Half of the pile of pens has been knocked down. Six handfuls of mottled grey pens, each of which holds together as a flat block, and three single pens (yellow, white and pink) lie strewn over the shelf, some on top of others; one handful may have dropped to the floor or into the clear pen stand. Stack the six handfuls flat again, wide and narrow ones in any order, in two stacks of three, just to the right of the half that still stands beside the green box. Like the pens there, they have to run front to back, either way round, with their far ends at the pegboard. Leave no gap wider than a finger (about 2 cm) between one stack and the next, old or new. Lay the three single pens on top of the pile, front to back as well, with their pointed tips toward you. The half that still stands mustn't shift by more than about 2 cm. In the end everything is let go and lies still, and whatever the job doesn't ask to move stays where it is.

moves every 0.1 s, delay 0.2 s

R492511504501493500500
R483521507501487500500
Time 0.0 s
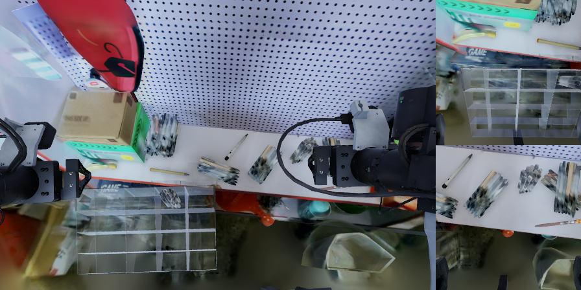C561 R565603296497587549600501504098 L428606288498590544600500506098

R470536513502476500494
R459541518505468501494
R452546523508461502491
R448547527510458503494
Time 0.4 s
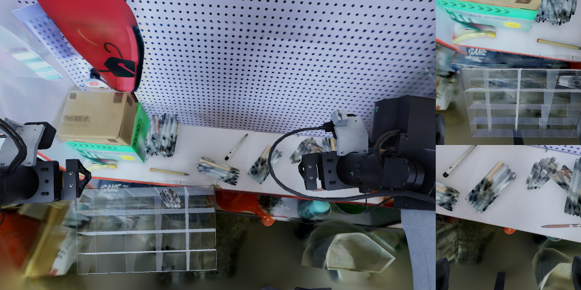C561 R561613298492589544599501516095 L428606288498590544600500506098

R446546530511456503492
R444548532511455504495
R444551532510454505492
R444553530509454506495
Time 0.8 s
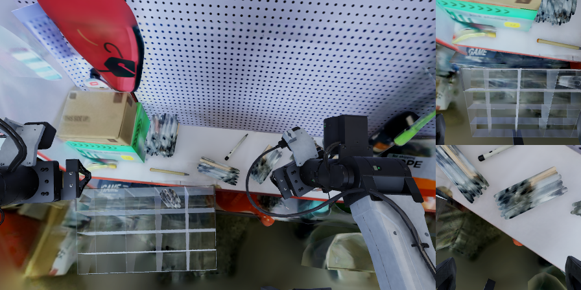C561 R547632303474588539585503552085 L428606288498590544600500506098

R447547526509458506494
R450543522509463506500
R459533516508473506500
R466525512506481505500
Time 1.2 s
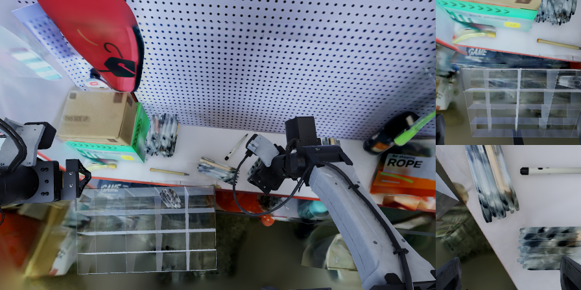C561 R532651311457587526557503582077 L428606288498590544600500506098

R478513506504488505500
R485505502502492504500
R491501498500495504500
R492501496499496504500
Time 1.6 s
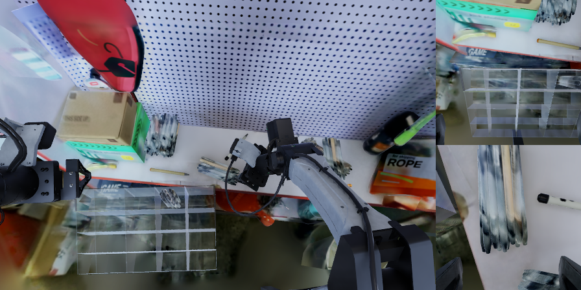C561 R524660316452584523542499591076 L428606288498590544600500506098

R493501495498497503500
R493502495498497503500
R494502495497498503500
R495502495497498502500
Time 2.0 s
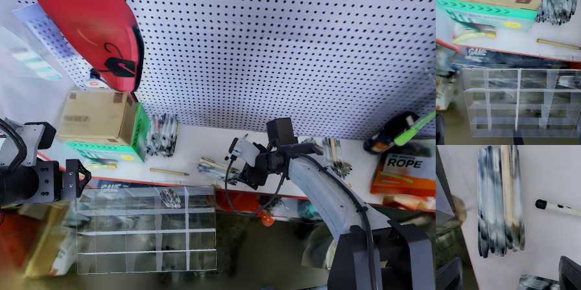C561 R524659316450583524540498592076 L428606288498590544600500506098

R497502496
R499501497
hold
hold
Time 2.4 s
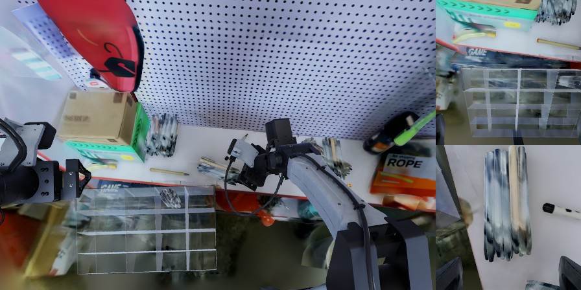C561 R522660315448583521538500592076 L428606288498590544600500506098

hold
hold
hold
R500499502
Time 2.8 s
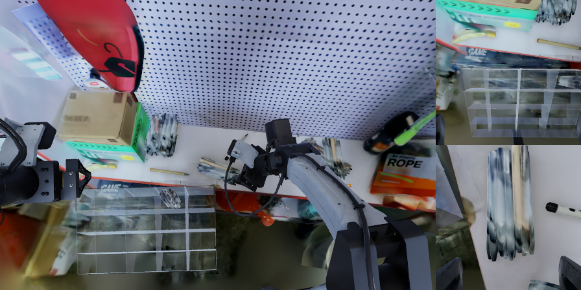C561 R522660315448583520538501593076 L428606288498590544600500506098

R491501506
R482503511501499500500
R473508516
R471510521
R475515521503502500500
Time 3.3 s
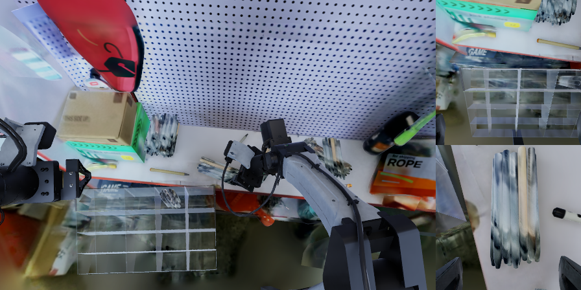C561 R519662315447583517535503594076 L428606288498590544600500506098

R480519521503503499500
R484520520504504499500
R486518520504504499500
R488514519505504499500
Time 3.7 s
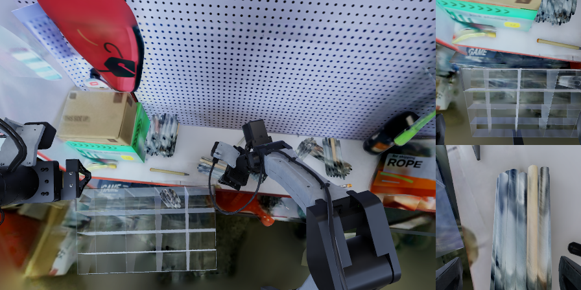C561 R510669317446583514532505594076 L428606288498590544600500506098

R490513518505504499500
R492509517505504499500
R494507515504504499500
R497503513504504499500
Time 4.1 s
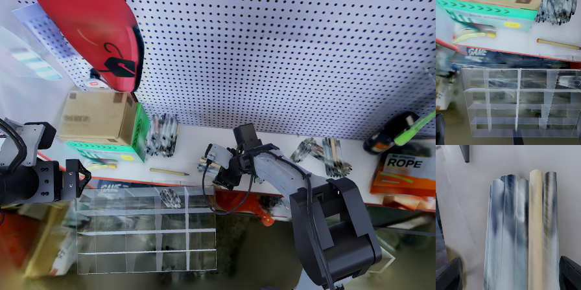C561 R506675319447583515533504594076 L428606288498590544600500506098

R499501512504504499500
R501501510503504499500
R501500509502503499500
R502501507502503499500
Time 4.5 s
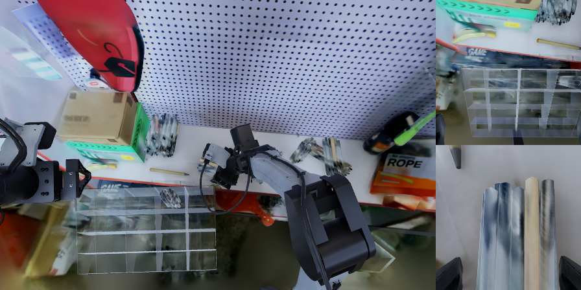C561 R504676321446583517533502594076 L428606288498590544600500506098

R502500507502503499500
R502500506501503499500
R501500505
R501500503
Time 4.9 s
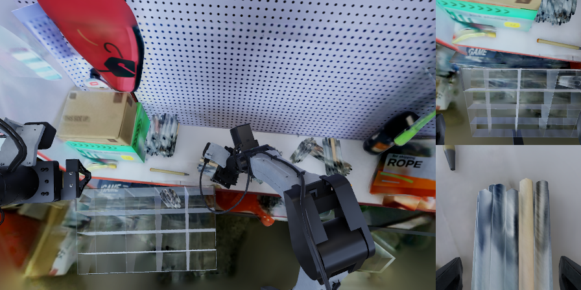C561 R504676322447583519535501594076 L428606288498590544600500506098

R501500502
hold
hold
hold
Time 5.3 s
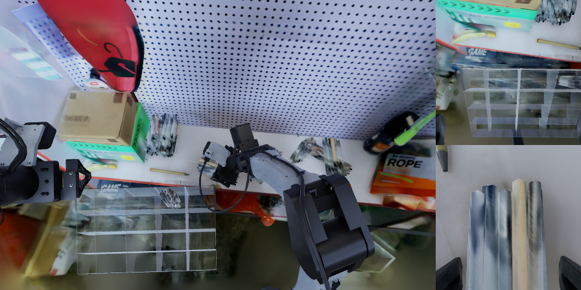C561 R504676323448583520536501593076 L428606288498590544600500506098

R500500500500500500460
R500500500500500500460
R500500500500500500460
R500500500500500500460
R500500500500500500460
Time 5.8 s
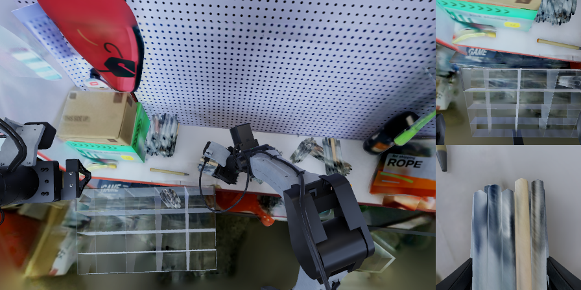C561 R504676323448583520536501593054 L428606288498590544600500506098

R500500500500500500460
R500485500
R500470500
R495459507501509500490
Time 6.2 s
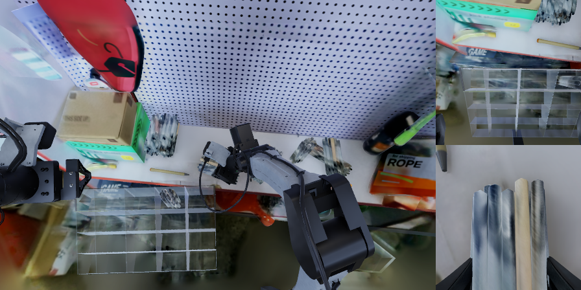C561 R504676323448583520536501593054 L428606288498590544600500506098

R489451514502519501490
R482457522503531501490
R477466528503540502490
R477476534504546502490
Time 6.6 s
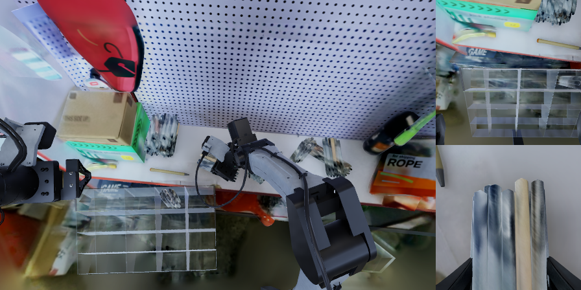C561 R503671325452585523545502589054 L428606288498590544600500506098

R480481539504551502490
R482485544505553502490
R484490544505554502490
R487492540504554501490
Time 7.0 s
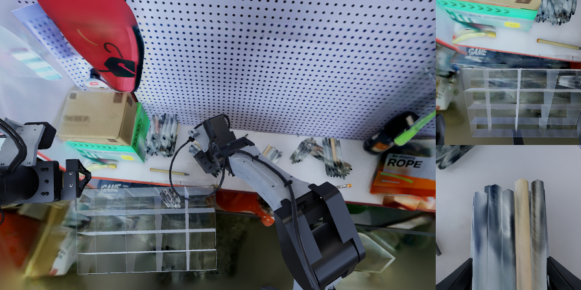C561 R494665332466585540576500565054 L428606288498590544600500506098

R490492536503553500490
R495497532503548500490
R500505527502542499490
R509516519501531498490
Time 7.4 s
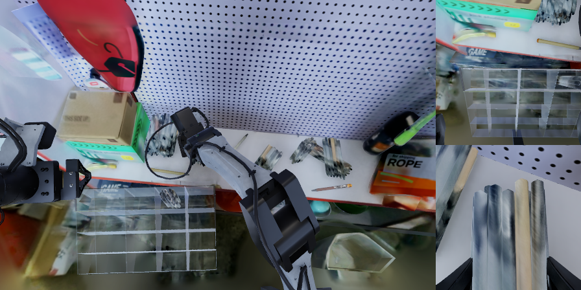C561 R485665345487584553597501523054 L428606288498590544600500506098

R512524514501522497490
R513516507501513497490
R509503506502508498490
R506490507504505499490
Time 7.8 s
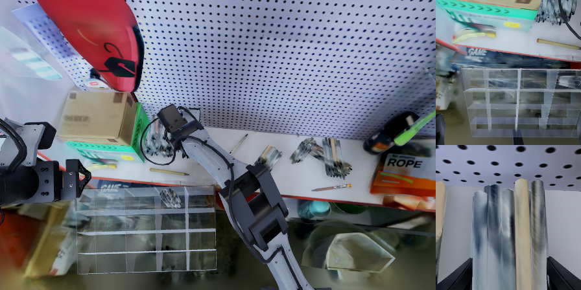C561 R484672350503584553600500495054 L428606288498590544600500506098

R504485509506504499490
R504486508505503499490
R504488507505503499490
R503489506504502499490
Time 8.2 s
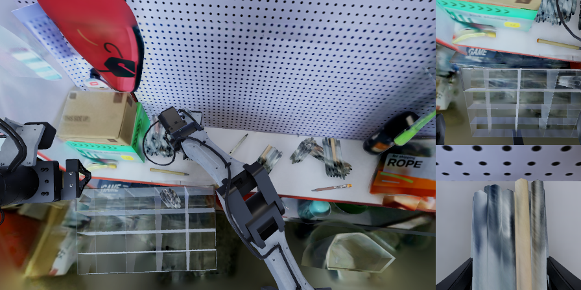C561 R485674350505585553600499491054 L428606288498590544600500506098

R502491504503501500490
R501492503
R500493502
R498493502
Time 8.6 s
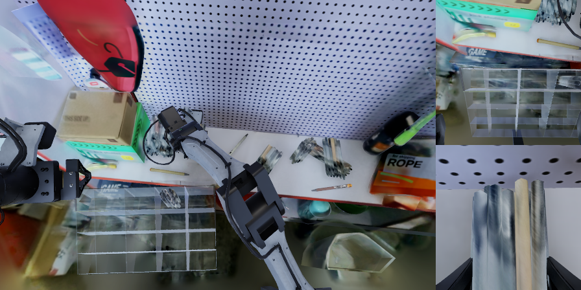C561 R486673351508584554599498490054 L428606288498590544600500506098

R498493501
R498494501
R499494501
R499494501
R499495500
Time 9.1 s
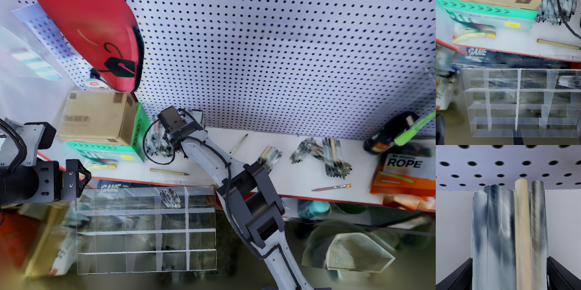C561 R486673352508583555599498489054 L428606288498590544600500506098

R499495500
R500496500
R500498500
hold
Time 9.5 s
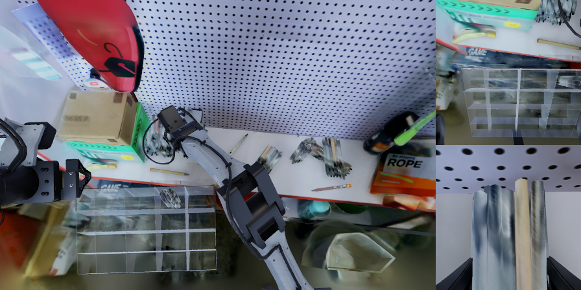C561 R485672352507583555599499489054 L428606288498590544600500506098

R500502499
R500503499
R500503499
R500503499
R500503499
R500502499
R500503499
R500503499
R500507499
R500512499
R500516499
R500518498
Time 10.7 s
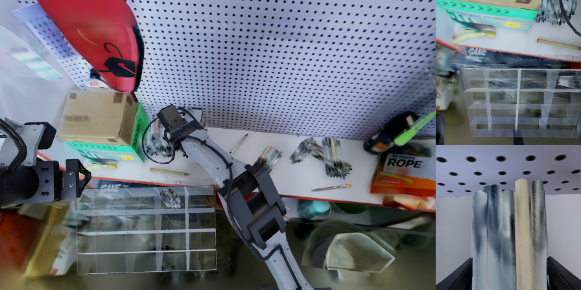C561 R485671352507582556599499489054 L428606288498590544600500506098

R500518499
R500518499
R501517499499500499522
R501516498498500499522
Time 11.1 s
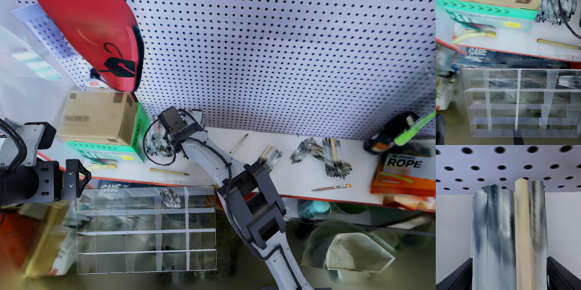C561 R485673352506582557599500489054 L428606288498590544600500506098

R501515498498500498519
R502516497497500498500
R503516496497500498500
R503516497497500498500
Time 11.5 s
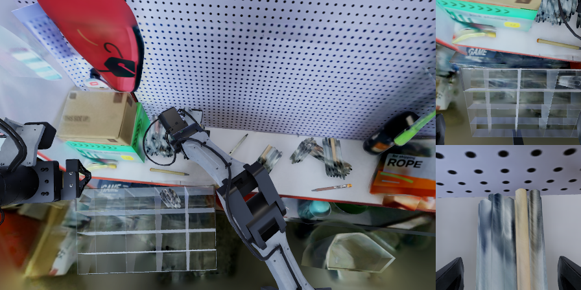C561 R485673353505581558599501489074 L428606288498590544600500506098

R501503487497500498500 L495500499
R499490478497500498500 L491500498
R498472468497500497500 L484500497
R493448462499499498500 L481500497
R492433463501489492500 L478500497
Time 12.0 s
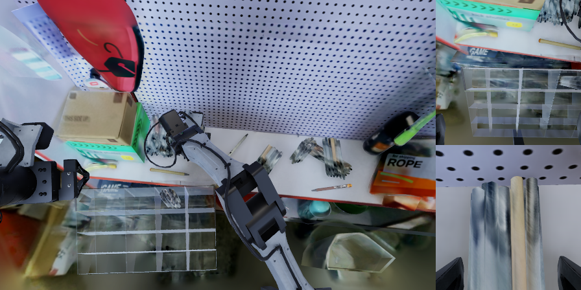C561 R486675350507583555599498490074 L426606288497590544600500507098

R496434465501479485500 L477499497500503500500
R503451467500470476494 L476497497501504500500
R507468468498464470494 L476495497502505500500
R507478467497461466500 L479495497502505500500
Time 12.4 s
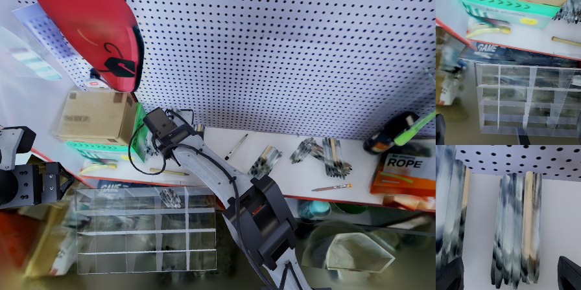C561 R481657340504582557600494502073 L418607287496590543600500510098

R504478467497459465500 L481495498502505500500
R502474465498457466500 L485495498501505500500
R501472463499457466500 L487495499502505500500
R501472462499457466500 L494495500502505499500
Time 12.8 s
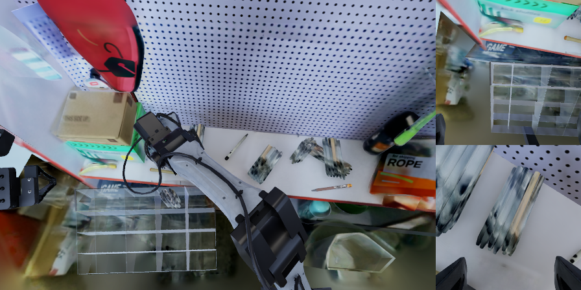C561 R481651331506582557587467538069 L409607285496590543600500510098

R500474462499458466500 L499496500502504499500
R500479462499458465500 L502495501502504499500
R501483461499458464500 L502495501502503500500
R501485461499458464500 L502495501
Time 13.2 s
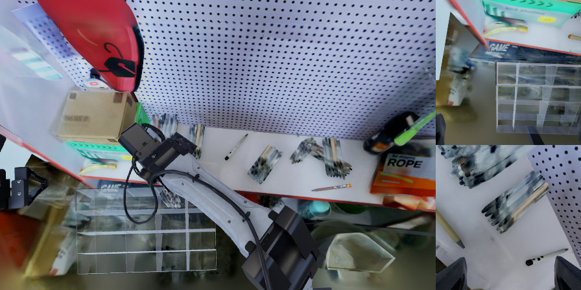C561 R478643321505580559551447568069 L407607285497590543600499508098

R501486461499459464500 L501495501
R500487463499459465500 L501496501
R501489463499460464500 L500497500
R501493465499460464500
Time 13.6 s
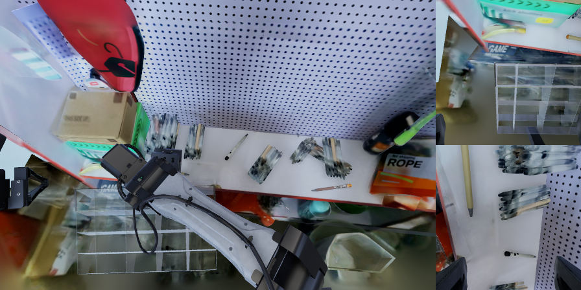C561 R476640309506579561501439579069 L407606285498590544600499506098

R501495466499460464500
R501499468499460463500
R501500470499460463500
R501503473499460463500
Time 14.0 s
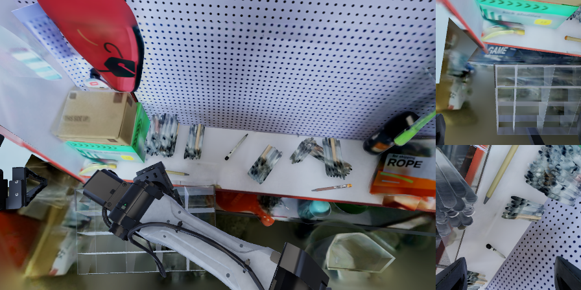C561 R472639299506578563452447570069 L407605285498589545600499505098

R501505475499460463500
R501508479499462464500
R501510482499463465500
R501510486500469470500
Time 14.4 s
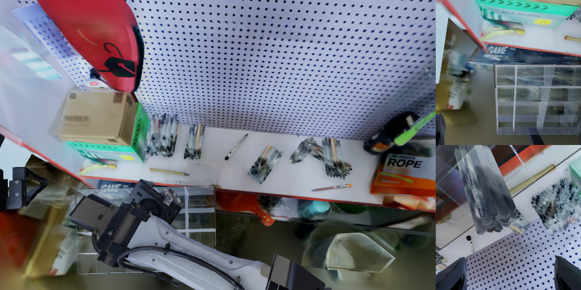C561 R470642291506577564416469544069 L407606285498589545600499505098

R502510490501474474500
R502507494501483481500
R503504496501489487500
R504503498500494491500
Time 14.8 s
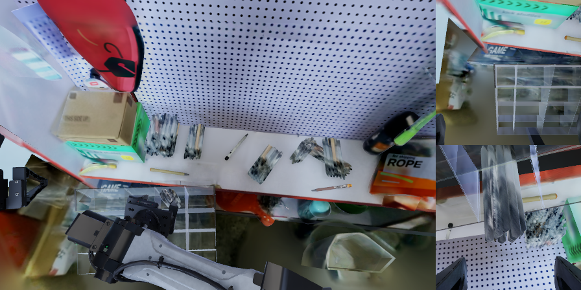C561 R468644287506575566402492518069 L407606285498589545600499505098

R505503498500496493500
R505504497500498494500
R506504497500498494500
R505504497500499495500
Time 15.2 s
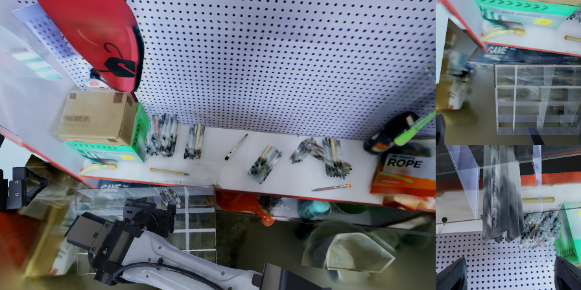C561 R468644287505575566401496512069 L407606285498589545600499505098

R504504498499499496500
R504503498499500497500
R503503499
R502503499
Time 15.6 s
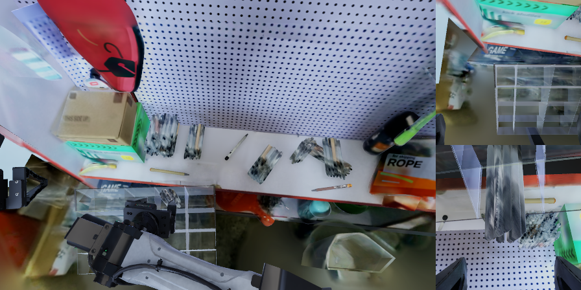C561 R469644286506574567401499511069 L407606285498589545600499505098

R501502500
hold
hold
hold
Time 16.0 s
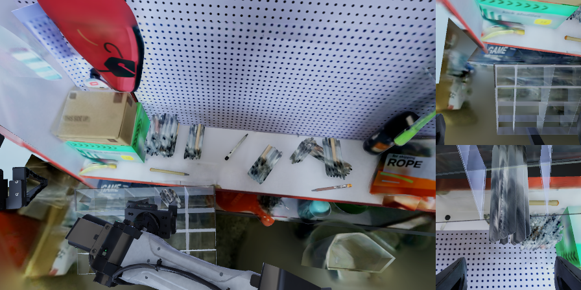C561 R469645286508574566401501511069 L407606285498589545600499505098

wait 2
R500509506
R500518511
R501528517
R500533521
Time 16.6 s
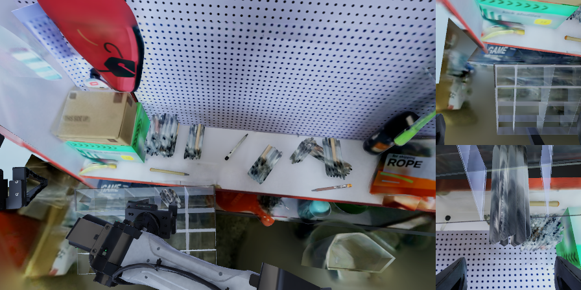C561 R469646286508574566401501510069 L407606285498589545600499505098

R499531523
R496527521501499503500
R494521517501498504500
R494516514500498504500
